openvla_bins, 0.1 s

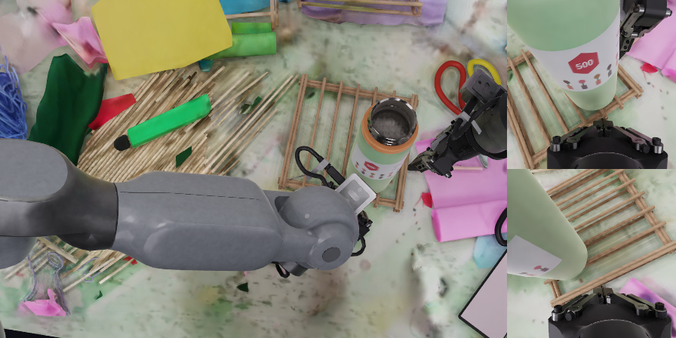R 251 -2 1137, -38 27 88, 56 -69 46, 0. L 155 52 1115, 29 -10 95, 69 71 -14, 0. Camera 1081, 0 -34 -94

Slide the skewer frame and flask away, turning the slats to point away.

128 128 128 128 128 128 0 128 128 128 129 128 128 1
